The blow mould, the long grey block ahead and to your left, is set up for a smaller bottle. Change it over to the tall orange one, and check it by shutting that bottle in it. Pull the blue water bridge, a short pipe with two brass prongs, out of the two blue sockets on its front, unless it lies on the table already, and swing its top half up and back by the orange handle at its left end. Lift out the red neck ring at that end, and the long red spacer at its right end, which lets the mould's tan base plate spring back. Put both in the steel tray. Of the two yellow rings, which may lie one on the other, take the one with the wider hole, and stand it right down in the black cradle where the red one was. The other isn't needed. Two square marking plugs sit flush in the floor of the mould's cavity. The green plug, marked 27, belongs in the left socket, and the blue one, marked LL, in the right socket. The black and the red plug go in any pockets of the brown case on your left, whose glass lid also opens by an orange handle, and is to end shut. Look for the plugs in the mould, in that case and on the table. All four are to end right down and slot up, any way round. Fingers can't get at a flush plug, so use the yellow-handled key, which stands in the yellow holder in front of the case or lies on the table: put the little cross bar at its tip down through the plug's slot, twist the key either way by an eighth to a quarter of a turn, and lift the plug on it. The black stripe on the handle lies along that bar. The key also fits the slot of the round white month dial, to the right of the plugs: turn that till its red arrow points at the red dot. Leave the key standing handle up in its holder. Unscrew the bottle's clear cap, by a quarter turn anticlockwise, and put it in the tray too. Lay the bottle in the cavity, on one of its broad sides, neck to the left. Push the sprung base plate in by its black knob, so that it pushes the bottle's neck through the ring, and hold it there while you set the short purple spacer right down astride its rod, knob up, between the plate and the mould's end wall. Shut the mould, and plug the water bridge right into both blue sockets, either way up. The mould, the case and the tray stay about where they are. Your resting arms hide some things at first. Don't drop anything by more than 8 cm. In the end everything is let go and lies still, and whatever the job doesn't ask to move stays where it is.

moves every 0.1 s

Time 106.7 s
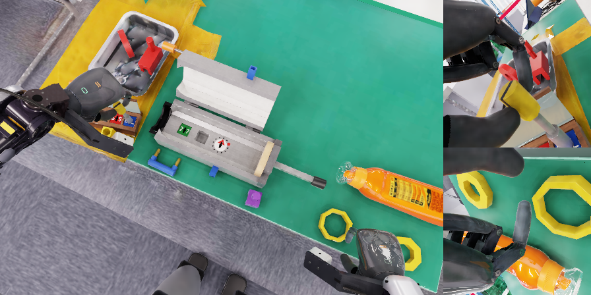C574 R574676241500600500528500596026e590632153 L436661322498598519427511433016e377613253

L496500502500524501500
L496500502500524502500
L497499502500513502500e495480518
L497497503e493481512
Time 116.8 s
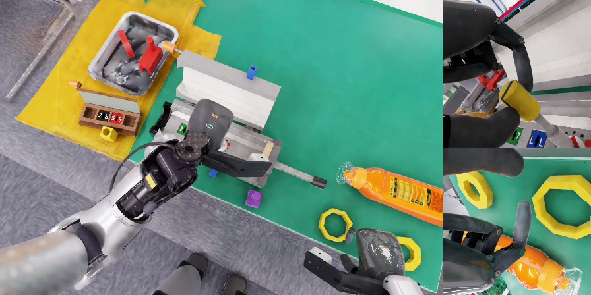C574 R574676241500600500528500596026e590632153 L499659305494598517464514408016e436640242

L499504500
L499504500
L500504500
L499504500
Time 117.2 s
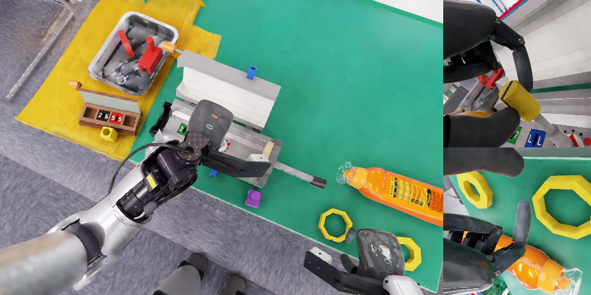C574 R574676241500600500528500596026e590632153 L499660305494598517464514408016e435640242

L500504500
L500504500
L500504500
L499504500
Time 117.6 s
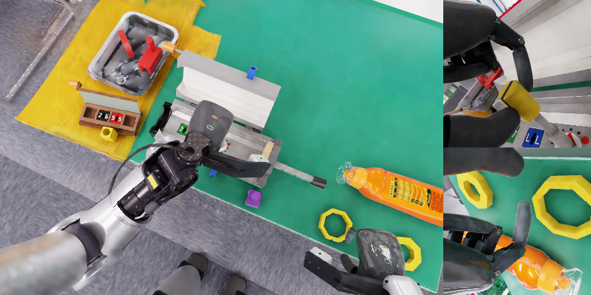C574 R574676241500600500528500596026e590632153 L499662305494598517464514408016e435640242

L499503500
L499502500
L499502499
L499502499
L499502500
L499502500
L499502499
L499502499
L499502500
L499502500
L499502499
L499502499
L499502500
L499502500
L499502499
L499502499
L499502499
L499502500
L499502500
L499502499
L498502500500510501500
L498502500500520501500
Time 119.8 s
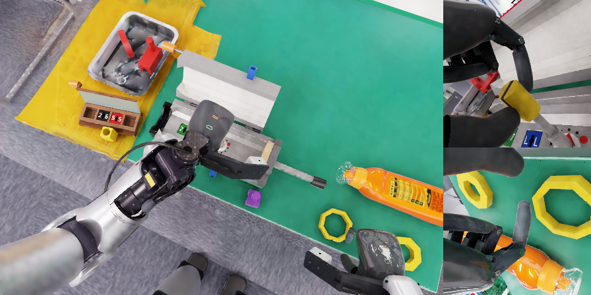C574 R574676241500600500528500596026e590632153 L499662305495598518459514410016e433640244

L497502500500524501500
L497502501500524501500
L496502501500524501500
L496502502500524502500
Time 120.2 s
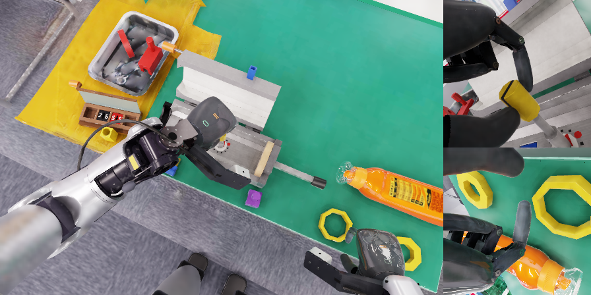C574 R574676241500600500528500596026e590632153 L499662305502598519430515430016e421636256

L496502502500524502500e477480535
L496502503500524502500
L495502503501524502500
L496502504501523501500
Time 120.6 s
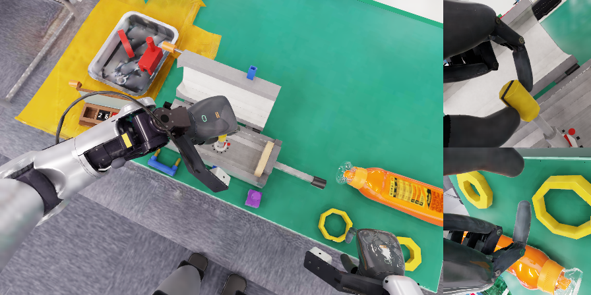C574 R574676241500600500528500596026e590632153 L499662305509598517408515464016e413627269

L496502504500523501500
L496502504500523502500
L497502503501512502500
L497502503e498493508
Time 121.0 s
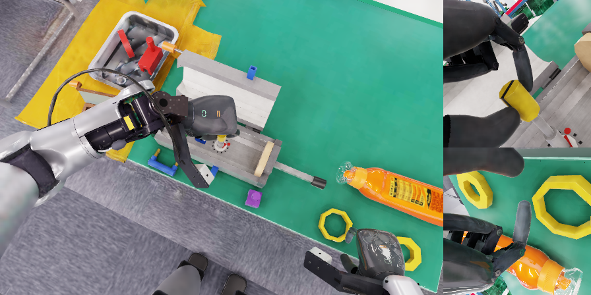C574 R574676241500600500528500596026e590632153 L499662305513598514402515488016e413622276

L497502503e498495505
L497502502
L497502502
L497502502
L497502502
L497502502
L497502503499503500500
